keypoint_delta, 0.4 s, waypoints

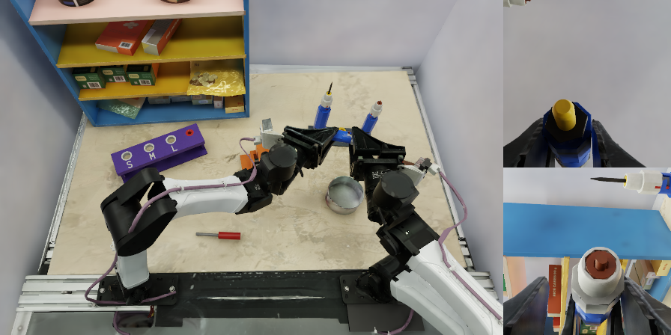R 241 676 451, 8 6 99, 12 99 -7, 45. L 184 691 473, 57 7 82, -8 -99 14, 26. Camera 949, 0 87 49, 100 0 0

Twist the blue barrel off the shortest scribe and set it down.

R498495465497496500499504499 L500497500502521496498470503
